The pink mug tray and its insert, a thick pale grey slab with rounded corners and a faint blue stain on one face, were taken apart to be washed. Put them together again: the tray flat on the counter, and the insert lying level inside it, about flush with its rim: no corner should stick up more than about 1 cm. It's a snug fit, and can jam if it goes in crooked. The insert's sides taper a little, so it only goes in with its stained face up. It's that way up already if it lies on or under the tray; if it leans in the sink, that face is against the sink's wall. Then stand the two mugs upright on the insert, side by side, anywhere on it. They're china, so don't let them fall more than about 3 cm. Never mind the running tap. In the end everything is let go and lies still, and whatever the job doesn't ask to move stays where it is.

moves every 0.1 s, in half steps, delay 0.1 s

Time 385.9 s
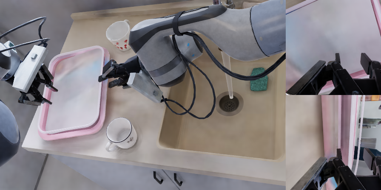C555 R406696392406534503466406499044e552628336 L366685380518598499467505406042e409571285

R503480515499506514500 L461518572490462480500
R505480517500506512500 L472520566491470482500
R505480517498506510500 L491514551497482485500
R505478517498506508500e510502502 L501514543499486487500
R507478518499504506500e508498502 L511512537499490487500
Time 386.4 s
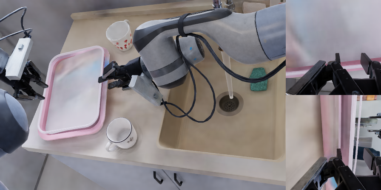C555 R405696391405529504471404500044e554632337 L355690388524597499490501400042e401584295

R505480517501504506500 L514508533499490487500
R503486513 L512506531499492487500
R501494506 L512506529500494488500
Re494494499 L515506528500494488500
R498508498e492492498 L515506528500494488500
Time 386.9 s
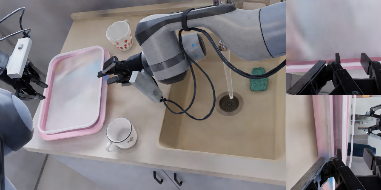C555 R406693394404527506473404501044e555632337 L353693391526597498496499400042e399589298

R498506498 L517504526500494488500
L519500526502496488500
L522496523502498488500
R496500501 L527492520502500488500
R496498501 L527490518502500488500
